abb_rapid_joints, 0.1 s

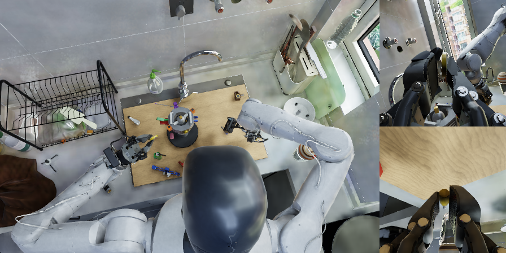R joints 24 -60 -40 -91 7 -9 75, 399 -229 61, -11 -24 -96, 91 -41 0, 11. L joints 103 -10 -74 -119 52 -11 71, 301 200 358, 31 -75 59, -81 -53 -24, 5. Camera 50 48 1243, 32 1 -95, 1 -100 -1
T_ROB_R: MoveAbsJ [23.9,-59.9,-39.8,-91.4,6.6,-9.4,74.8], vmax, fine, tool0;
T_ROB_R: g_MoveTo 10.8;
T_ROB_L: MoveAbsJ [103.1,-10.1,-74.1,-119.0,52.0,-10.8,70.8], vmax, fine, tool0;
T_ROB_L: g_MoveTo 4.8;

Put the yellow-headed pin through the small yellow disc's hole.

T_ROB_R: g_MoveTo 0.0;
T_ROB_L: MoveAbsJ [97.8,-20.0,-72.2,-122.0,51.2,-8.9,66.6], vmax, fine, tool0;
T_ROB_L: g_MoveTo 0.0;
